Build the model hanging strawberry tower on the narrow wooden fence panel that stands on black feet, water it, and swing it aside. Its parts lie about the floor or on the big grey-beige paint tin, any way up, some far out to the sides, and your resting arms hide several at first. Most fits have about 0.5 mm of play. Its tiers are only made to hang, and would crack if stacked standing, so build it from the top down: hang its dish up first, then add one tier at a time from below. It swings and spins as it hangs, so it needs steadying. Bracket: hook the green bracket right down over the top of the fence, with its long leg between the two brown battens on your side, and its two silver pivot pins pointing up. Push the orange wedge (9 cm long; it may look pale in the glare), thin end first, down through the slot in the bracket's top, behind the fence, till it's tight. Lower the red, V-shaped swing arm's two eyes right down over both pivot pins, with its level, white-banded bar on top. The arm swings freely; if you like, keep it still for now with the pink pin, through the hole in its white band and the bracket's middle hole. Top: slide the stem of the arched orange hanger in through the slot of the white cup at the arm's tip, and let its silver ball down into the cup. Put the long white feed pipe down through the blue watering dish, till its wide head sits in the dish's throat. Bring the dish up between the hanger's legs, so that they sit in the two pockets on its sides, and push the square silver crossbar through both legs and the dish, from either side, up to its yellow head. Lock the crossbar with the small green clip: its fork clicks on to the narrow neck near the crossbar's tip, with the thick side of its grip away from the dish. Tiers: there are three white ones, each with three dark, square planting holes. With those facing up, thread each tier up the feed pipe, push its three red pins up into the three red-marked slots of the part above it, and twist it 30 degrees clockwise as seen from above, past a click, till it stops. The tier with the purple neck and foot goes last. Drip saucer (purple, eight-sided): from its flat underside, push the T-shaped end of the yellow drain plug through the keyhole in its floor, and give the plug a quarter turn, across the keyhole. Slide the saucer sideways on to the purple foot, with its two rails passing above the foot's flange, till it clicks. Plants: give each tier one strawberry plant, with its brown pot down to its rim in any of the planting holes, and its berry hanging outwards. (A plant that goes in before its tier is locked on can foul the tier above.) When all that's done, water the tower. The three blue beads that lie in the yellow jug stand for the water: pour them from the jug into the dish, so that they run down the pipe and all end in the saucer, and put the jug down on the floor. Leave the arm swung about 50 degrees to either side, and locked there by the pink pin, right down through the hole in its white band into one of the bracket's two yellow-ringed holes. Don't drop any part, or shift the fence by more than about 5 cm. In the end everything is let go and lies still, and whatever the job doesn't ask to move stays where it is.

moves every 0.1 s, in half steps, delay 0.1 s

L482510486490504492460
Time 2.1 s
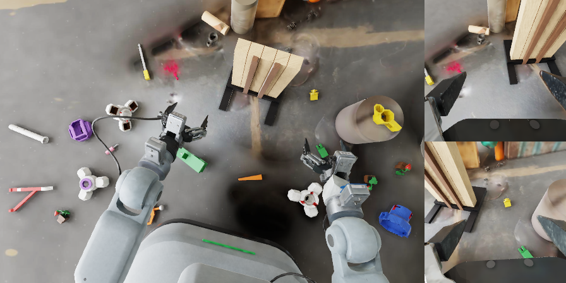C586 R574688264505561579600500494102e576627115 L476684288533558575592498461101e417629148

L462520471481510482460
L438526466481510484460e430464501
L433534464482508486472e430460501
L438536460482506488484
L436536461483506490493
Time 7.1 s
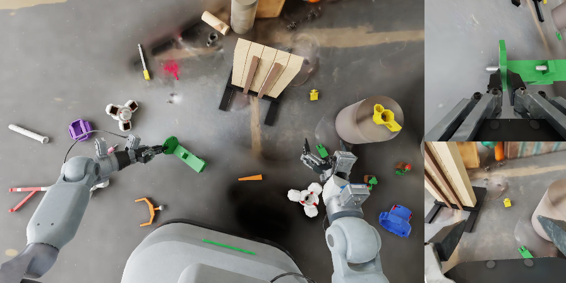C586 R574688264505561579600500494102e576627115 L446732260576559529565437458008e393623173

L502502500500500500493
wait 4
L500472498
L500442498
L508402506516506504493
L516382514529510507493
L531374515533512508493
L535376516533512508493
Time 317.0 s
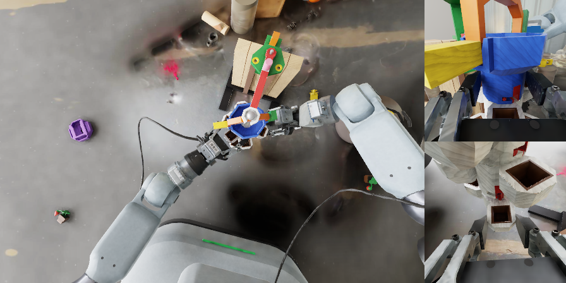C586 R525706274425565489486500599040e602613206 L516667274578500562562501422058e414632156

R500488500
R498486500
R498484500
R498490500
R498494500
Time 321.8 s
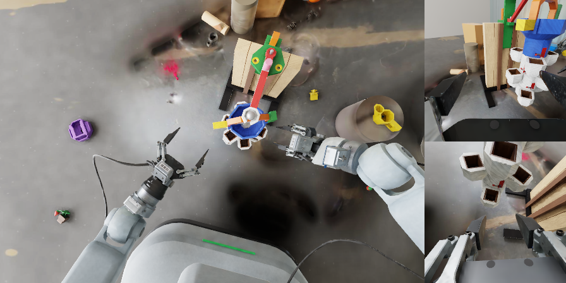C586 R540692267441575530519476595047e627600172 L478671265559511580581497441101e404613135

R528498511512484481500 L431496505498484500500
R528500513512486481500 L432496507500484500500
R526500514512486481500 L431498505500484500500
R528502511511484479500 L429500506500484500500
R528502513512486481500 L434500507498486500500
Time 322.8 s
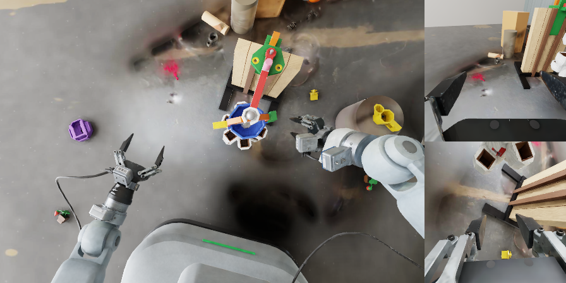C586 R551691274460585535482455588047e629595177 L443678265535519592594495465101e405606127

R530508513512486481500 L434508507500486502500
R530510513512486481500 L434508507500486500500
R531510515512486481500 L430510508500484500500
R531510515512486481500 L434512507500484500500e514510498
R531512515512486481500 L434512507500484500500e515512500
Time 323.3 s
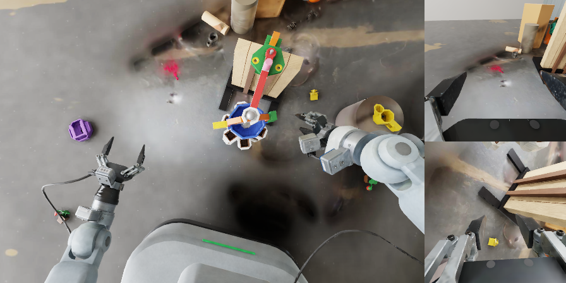C586 R557692277468587539464451579047e629594178 L427684264524523594597495476101e405605127

R531514515512486481500 L434514509500484500500
R531514517512486481500 L435512511502486501500
R531516517512486481500 L437514510502486501500
R533518516512486481500e498506499 L434518509500484500500
R533518514512486481500e498508499 L436516508500484500500
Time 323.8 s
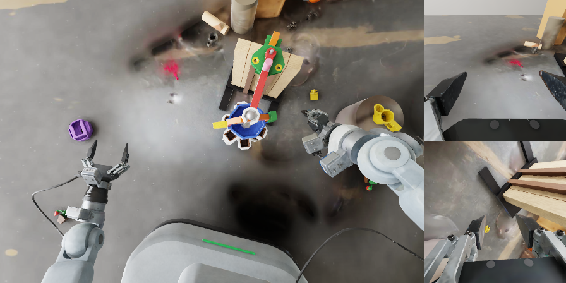C586 R564695281478586546444450566047e629593180 L409691264511526596599496490101e407608128

R530520513510488481500 L437518510500484502500
R530522513512486481500 L435520511500484502500
R530524511512486481500 L438520510502484500500
R534524512512486481500 L438522508502484500500
R533524514512486481500 L437524510500484500500
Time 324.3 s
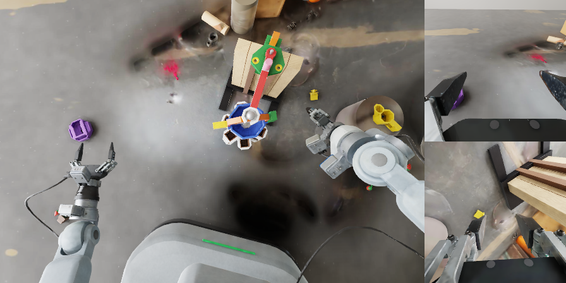C586 R570699285485584553428454552047e628595180 L393699264497529596600497504101e408612131

R533524514510488481500 L438524510500484502500
R533526514512486481500 L441526511500484502500
R533528516513486478500 L441528511502484500500
R534530512509488479500 L443528511502484500500
R530532511510486481500 L444532508500484502500
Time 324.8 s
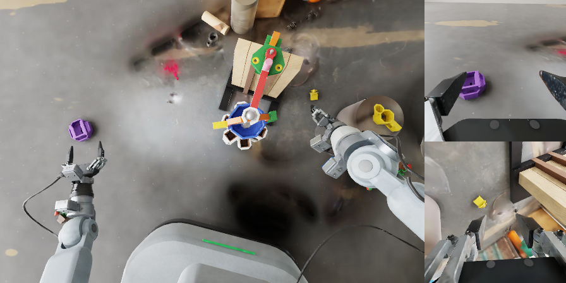C586 R576704289492579561415463537047e627596181 L377709264484532594598498517101e410618136

R534534512512486481500 L443534511500482502500
R534534510512488481500 L447534511500482502500
R531538507512486481500 L455540511500480502500
R531540509511486479500 L461548510500478500500
R533540506509488479500 L468550510500480500500
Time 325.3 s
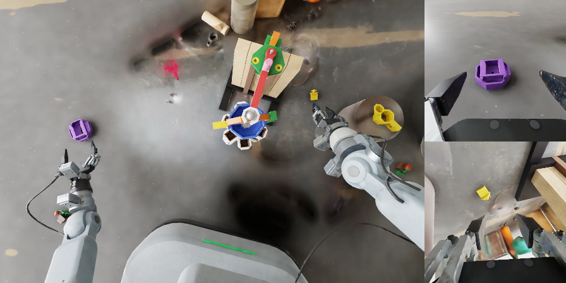C586 R581710293495573569406474520047e625599183 L364721263469534589594500533101e412625144

R529544507511486479500 L482524511502490501500
R529546507513484478500 L497500511
R530546503510488481500 L501490510
R527538499506492484500 L503488514
R519530501507492486500 L503488514
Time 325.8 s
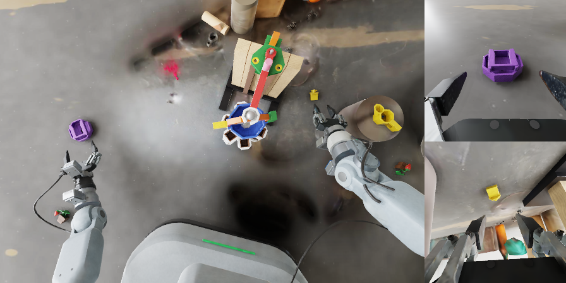C586 R585719295497566575401489506047e622603186 L361727263463535586592501539101e415629149

R512526499506492490500 L503486514
R514524497504494491500 L503488514
R514520498504496491500 L503488514
R512520499502496493500 L503488514
R512520499502496491500 L503486514
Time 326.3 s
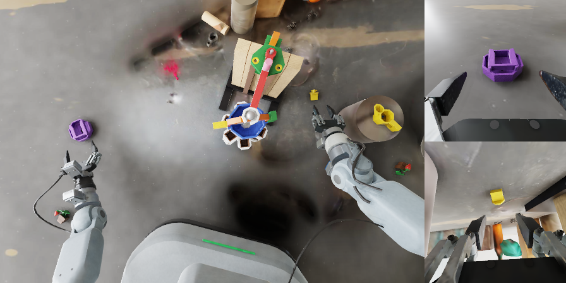C586 R586724296497562578400495500047e619606188 L361727263463535586592501539101e415629149

R515516500504496491500 L503486514
R508510500 L502490510
R510508498 L502492510
R508504498 L502492510
R508504498 L502490508
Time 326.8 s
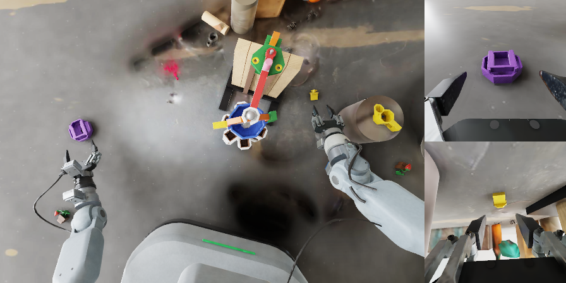C586 R587726296498561579400499498047e617608188 L361726264463535586592501539101e415629149

R506504499 L502492508
R506502499 L502492508
R506502499 L502492508
R506502499 L502492508
R506502499 L502492508
R506502499 L502492508
R506502499 L501494506
R506502499 L501494506
R504502499 L501496504
hold
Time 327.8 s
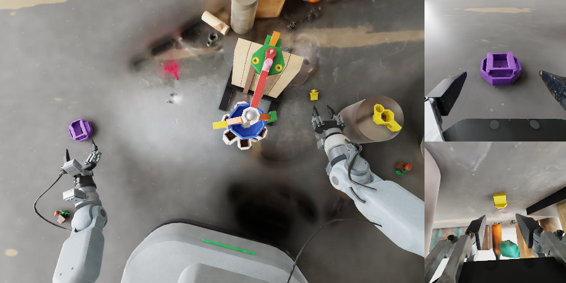C586 R588726296498561579400500498047e617608189 L361726264463534587592501539101e415629150

hold
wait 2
R498518515500498500500 L492522517
R497538528500494500500 L485544531
R501528520 L488534524500498498500
R511524518500498500500 L487532516
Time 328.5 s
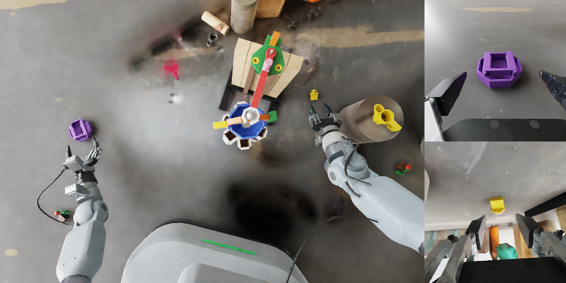C586 R586730299496561579400499495047e614611191 L360730269463533587592500539101e415632156

R503528520 L488536518
R499528521502498500500 L486534524
R503516514 L489524513
R508514515 L490516509
R503512518 L491512513e509510527
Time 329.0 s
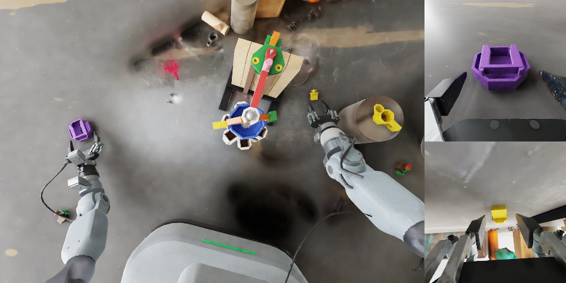C586 R587736302494560579400500493047e608615194 L358736273463534587592499539101e416636167

R499510519 L490506517e511510526
R502508514 L488506511
R503508514 L492508508
R501508512 L492508510
R502508514 L491504513
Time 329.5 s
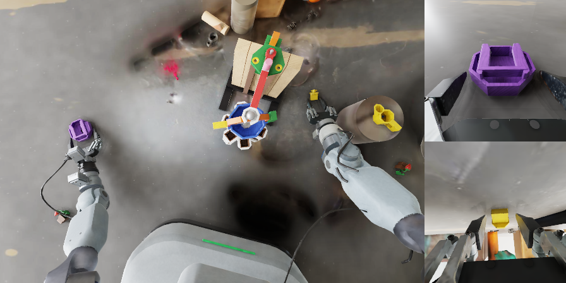C586 R587739306494560580400500493047e604618197 L356738277463534586592499540101e417638172

R500504508 L495504505
R501502506 L499504502
R501502504 L499502502
R499502504498500500460 L499500502500500500460
R499500502498500500460 L498500500500500500460
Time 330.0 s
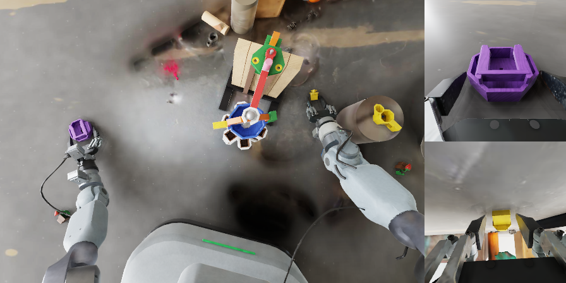C586 R587740307494560580400500493047e602619198 L355739278463534586592499540101e417638175

R499498504500500502465 L498500500500500500460
R499496504502500501475 L498500500500500500460
R501496504502500500475 L498500500500500500460
R499498502500500500475 L498500499500500500460
hold
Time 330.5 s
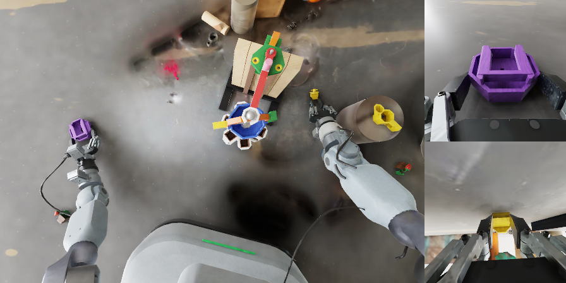C586 R587740307494560580400500493025e603618198 L355738278463534586592499540083e417638174

R499498502
R499498502
R499498502
R499498502
R499498502
R499498502
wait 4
R498470500 L500470500
R500440500 L500440500
R488410486500496506490 L519406493497510495490
R467398467497492511490 L538388486491518488490
R448410441495492514490 L552384470488518486490
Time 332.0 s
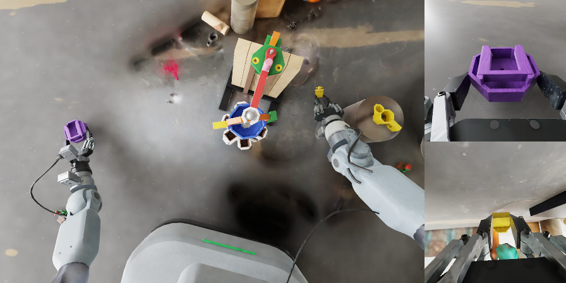C586 R587727306493561579400498492025e613610194 L356728275466540585593498538083e414632159

R432422427498490515490 L564386469490518486490
R436450426495490514490 L567412471491516488490
R451466436496494509490 L559432472494514491490
R459470446498496509490 L555442473494512491490
R471482460498496507490 L538462480494508493490
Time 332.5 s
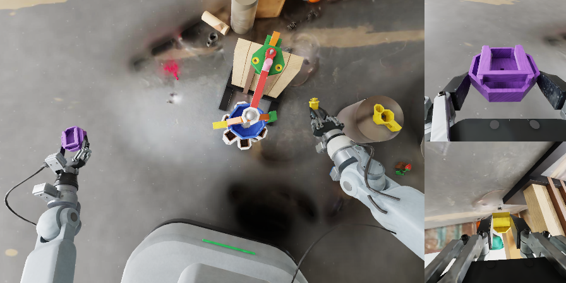C586 R575712291482562576402487487025e625598184 L369708266482551584596491526084e407615135

R472488456497496505490 L541462483495508495490
R466482449497496505490 L552460476494508491490
R461482438496496507490 L557454471493510489490
R472488456498498507490 L539466482497508495490e486458477
R472488454497496505490e509494471 L541466481495508495490e484456479
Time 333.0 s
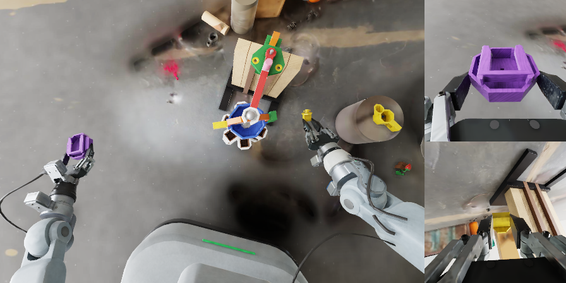C586 R568707280476562575403482484025e629594178 L380699259491557582597486521084e406604126

R467484444497496505490 L555466473492510492490
R461482436498496509490 L563458472491510490490
R457480437498496509490 L563460473491510490490
R458484432496496507490 L566460475492512492490
R456482433496496507490 L563462473492512492490
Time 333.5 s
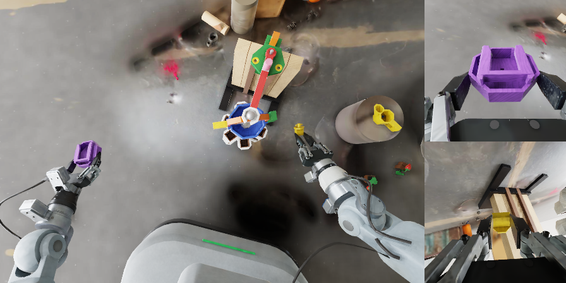C586 R559702267470562573405476482025e631591171 L392692252502564577597480515084e404593120

R456484435496496509490 L566464475491510490490
R458484434496496509490 L568466474491510490490
R458484434496496507490 L568466476493510489490
R458484432496496507490 L568468476491510490490e490456492
R456484433496494509490 L570470476491512490490e486458495
